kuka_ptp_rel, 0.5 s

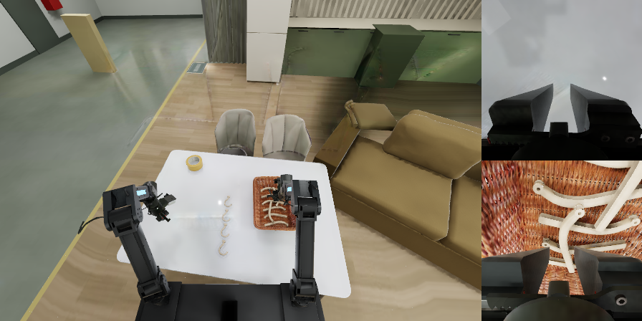R joints -2 139 81 -8 -2 -6, 492 -259 63, 39 3 -92, -7 100 0, 29. L joints 19 122 71 -38 0 58, 335 374 119, -2 0 -100, 62 78 -1, 21. Camera -90 -53 1052, 66 2 -75, 1 -100 -1

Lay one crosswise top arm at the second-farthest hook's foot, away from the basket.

R: PTP_REL {A1 0.25, A2 2.36, A3 0.80, A4 0.92, A5 0.23, A6 0.19}
R: GRIP(27.9)
L: GRIP(21.6)
